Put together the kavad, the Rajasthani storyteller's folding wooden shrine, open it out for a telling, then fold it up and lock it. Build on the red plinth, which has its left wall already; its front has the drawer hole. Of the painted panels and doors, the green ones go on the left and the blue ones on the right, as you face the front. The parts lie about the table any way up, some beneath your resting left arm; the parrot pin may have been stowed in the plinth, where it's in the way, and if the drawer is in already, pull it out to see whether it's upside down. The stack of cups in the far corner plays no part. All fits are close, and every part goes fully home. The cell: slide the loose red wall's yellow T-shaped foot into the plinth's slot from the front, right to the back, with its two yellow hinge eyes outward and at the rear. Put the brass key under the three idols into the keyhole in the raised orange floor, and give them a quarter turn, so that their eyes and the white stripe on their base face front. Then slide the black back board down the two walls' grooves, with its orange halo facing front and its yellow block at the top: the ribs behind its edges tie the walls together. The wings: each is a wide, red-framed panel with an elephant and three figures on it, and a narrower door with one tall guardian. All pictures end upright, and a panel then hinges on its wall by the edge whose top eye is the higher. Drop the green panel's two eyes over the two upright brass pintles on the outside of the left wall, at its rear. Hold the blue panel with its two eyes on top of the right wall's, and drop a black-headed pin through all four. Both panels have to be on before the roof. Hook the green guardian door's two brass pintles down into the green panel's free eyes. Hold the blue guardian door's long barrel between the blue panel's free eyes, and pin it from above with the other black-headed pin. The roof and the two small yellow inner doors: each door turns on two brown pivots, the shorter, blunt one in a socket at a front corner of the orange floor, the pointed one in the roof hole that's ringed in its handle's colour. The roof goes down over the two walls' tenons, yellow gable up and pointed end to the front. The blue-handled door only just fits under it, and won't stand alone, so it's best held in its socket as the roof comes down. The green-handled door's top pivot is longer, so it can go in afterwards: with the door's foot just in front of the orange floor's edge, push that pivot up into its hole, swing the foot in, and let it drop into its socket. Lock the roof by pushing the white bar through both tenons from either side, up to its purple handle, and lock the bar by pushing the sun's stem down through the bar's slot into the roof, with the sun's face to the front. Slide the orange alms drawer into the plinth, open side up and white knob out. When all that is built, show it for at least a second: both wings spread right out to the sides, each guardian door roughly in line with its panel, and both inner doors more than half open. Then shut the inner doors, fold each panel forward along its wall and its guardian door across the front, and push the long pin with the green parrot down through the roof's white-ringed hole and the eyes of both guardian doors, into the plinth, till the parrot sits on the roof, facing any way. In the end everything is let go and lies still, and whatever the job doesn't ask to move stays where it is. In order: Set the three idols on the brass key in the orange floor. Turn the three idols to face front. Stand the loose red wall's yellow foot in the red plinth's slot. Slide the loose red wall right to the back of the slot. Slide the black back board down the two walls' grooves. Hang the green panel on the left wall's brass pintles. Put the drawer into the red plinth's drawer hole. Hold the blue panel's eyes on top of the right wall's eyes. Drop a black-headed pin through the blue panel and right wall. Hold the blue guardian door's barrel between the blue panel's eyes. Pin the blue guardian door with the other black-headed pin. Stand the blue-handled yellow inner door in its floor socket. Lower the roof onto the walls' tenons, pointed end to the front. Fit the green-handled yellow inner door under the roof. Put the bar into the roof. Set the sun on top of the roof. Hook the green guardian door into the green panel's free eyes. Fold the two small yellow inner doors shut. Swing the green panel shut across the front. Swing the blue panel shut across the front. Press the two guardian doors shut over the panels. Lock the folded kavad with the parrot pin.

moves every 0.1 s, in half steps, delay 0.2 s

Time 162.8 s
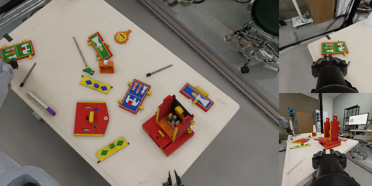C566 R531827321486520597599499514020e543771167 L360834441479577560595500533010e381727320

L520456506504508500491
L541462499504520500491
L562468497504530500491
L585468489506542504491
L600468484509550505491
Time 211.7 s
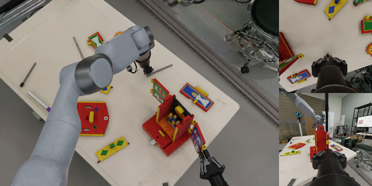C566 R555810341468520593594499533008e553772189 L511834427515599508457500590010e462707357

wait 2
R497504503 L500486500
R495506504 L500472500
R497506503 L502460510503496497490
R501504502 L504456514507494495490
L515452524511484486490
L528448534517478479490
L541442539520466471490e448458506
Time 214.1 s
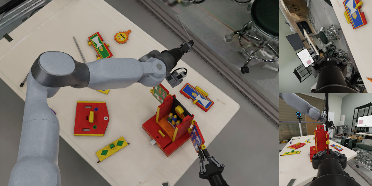C566 R555811342468520593594499533008e554771189 L556788437556543570451586487010e440712357

L550464441471470434490
L546462436471472434490
L538462428469474435490
Re510494498 L531464423466476434490
Re510494498 L524462415467476436490
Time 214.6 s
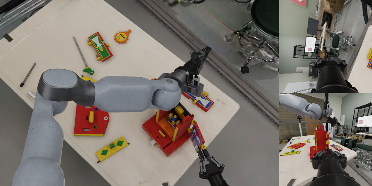C566 R555811342468520593594499533008e555771189 L569778421557528577513590458010e441729351

L515462410468476438490
L507462403467478440490
L496462401468478442490e507558456
L484460395469478446490e505552456
L478462392474480450490
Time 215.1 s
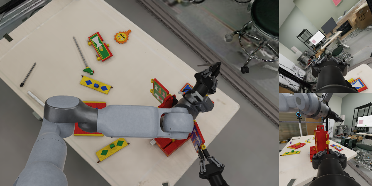C566 R555811341468520593595499533008e556771189 L572769399553520583566552446010e442748339

L465466391476480456490
L452470392476478460490
L446470397481480467490
L443474401486482473490
L444482422490484483490e494560407
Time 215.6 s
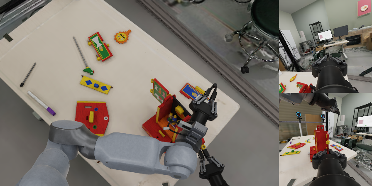C566 R555811341468520593594499533008e556771189 L562759372543518589588512455010e443762324

L452490436492488488490e491556401
L460510463492490492490
L473516479497494497490
L486520493e487520451
L497526497e487522442
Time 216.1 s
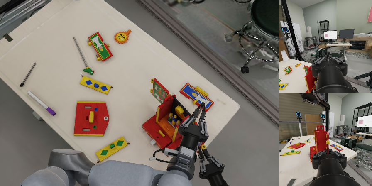C566 R555811341468520593594499533008e556771189 L552757358536519592593501464010e442772308

L495526502
L493512505
L497502503
L497502503
hold
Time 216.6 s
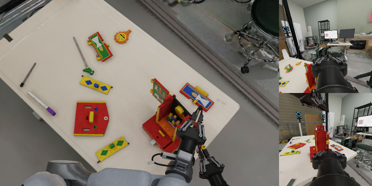C566 R555811341468520593594499533008e556771189 L551761357536519592593501464010e440774301

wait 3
L500508500
L499514498
L499514498e496512460
L501510497e498514451
L495514498
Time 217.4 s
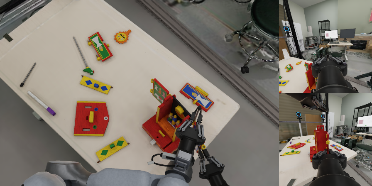C566 R555811341468520593594499533008e556771189 L551762358536518592593501464010e439775300

L495508498
L499504498
L500502500e501506473
Le502508471
L498506501
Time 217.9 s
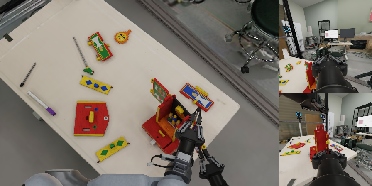C566 R555811341468520593594499533008e556771189 L551763357536518592593501464010e439777294

L500502500
L503502497
L501502497
L498502496
L499506498e500504485
L499510498e499504483
L500516500
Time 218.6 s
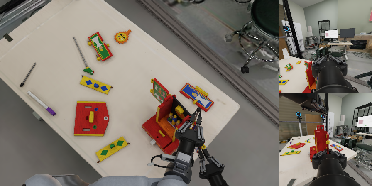C566 R555811341468520593594499533008e556771189 L551764357535518592593501464010e438777290

L500518500
L502518499
L500516500
L500510500
L502504499
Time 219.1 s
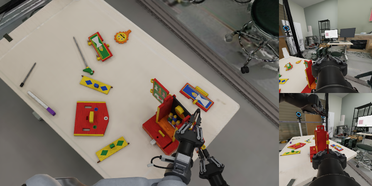C566 R555811341468520593594499533008e556771189 L551768358535519592593500464010e438778288

hold
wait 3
L500522500
L500542500
L500558500499500503490
L500554500
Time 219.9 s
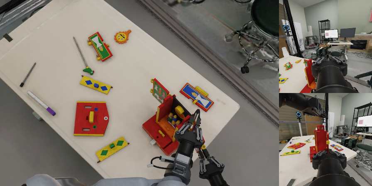C566 R555811342468520593595499533008e556771189 L551772358535519592593500464010e437778288

L499536498
L497528499
L498526501
L500528500499502503490
L500522500
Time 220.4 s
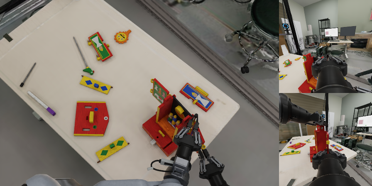C566 R555811342468520593594499533008e556771189 L551781358535519592593500464010e435778288

L498518501
L497512499
L497512499
L498512501
L498512501
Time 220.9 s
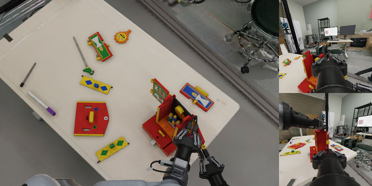C566 R555811342468520593594499533008e556771189 L551784358535520591593501464010e434777288

L498510501
L498512501
L497510499
L497506499
hold
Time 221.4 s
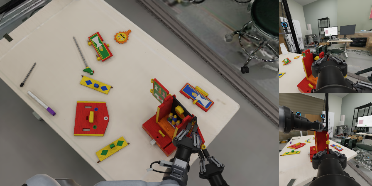C566 R555811342468520593594499533008e556771189 L551786358535520591593501464010e434777288

hold
hold
L500502500498500501514
L500502500498500501507
L500500500500498500505
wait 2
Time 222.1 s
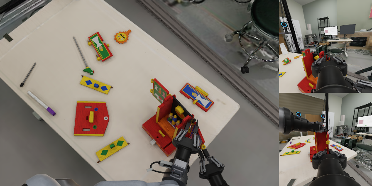C566 R555811342468520593594499533008e556771189 L551787358535520591593502464018e434777288

L503496501
L503496501
hold
hold
hold
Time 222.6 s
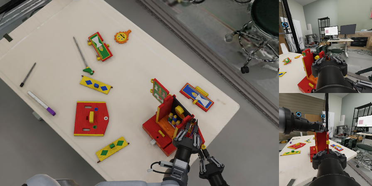C566 R555811342468520593594499533008e556771189 L551787358535520592593501464017e435778287

R500500500500500500518
R500500500500500500518
R500500500500500500515
R500500500500500500505
hold
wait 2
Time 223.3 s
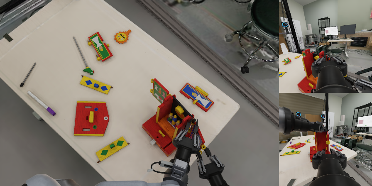C566 R555811342468520593594499533025e553772190 L551787358535520592593501464017e435778287

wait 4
Re473514503
Re448526510
Re434530514
Re434526518
Re434522523
Re433520527
hold
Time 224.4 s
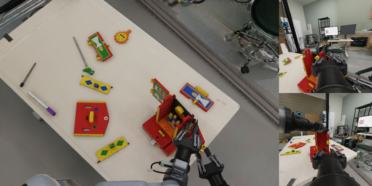C566 R554811342468521592594498533025e542776193 L551787358535520592593501464017e435778287

hold
hold
R497502499
hold
hold
